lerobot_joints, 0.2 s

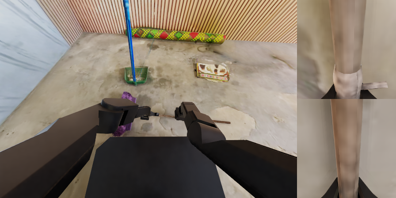R joints -26 -1 -18 -29 -72 -54 12, 487 -212 34, 2 11 -99, -100 9 -1, 18. L joints 40 3 -113 27 26 -15 -33, 516 60 41, 28 11 -95, -96 11 -27, 18. Torso joints 304. Base. Camera 218 27 808, 50 0 -86, -1 -100 0
{"right_j1.pos": -26.4, "right_j2.pos": -1.4, "right_j3.pos": -18.3, "right_j4.pos": -29.3, "right_j5.pos": -71.9, "right_j6.pos": -53.9, "right_j7.pos": 11.9, "right_grip.pos": 18, "left_j1.pos": 40.0, "left_j2.pos": 2.6, "left_j3.pos": -112.7, "left_j4.pos": 26.5, "left_j5.pos": 25.8, "left_j6.pos": -14.8, "left_j7.pos": -32.8, "left_grip.pos": 18, "t1.pos": 303.6, "forward.pos": 0.0, "left.pos": 0.0, "turn_left.pos": 0.0}

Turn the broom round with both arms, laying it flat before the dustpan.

{"right_j1.pos": -27.1, "right_j2.pos": -1.2, "right_j3.pos": -18.5, "right_j4.pos": -26.2, "right_j5.pos": -72.2, "right_j6.pos": -52.2, "right_j7.pos": 11.7, "right_grip.pos": 0, "left_j1.pos": 38.8, "left_j2.pos": 3.9, "left_j3.pos": -112.8, "left_j4.pos": 23.3, "left_j5.pos": 25.6, "left_j6.pos": -15.1, "left_j7.pos": -31.2, "left_grip.pos": 0, "t1.pos": 303.6, "forward.pos": 0.1, "left.pos": 0.1, "turn_left.pos": 0.0}
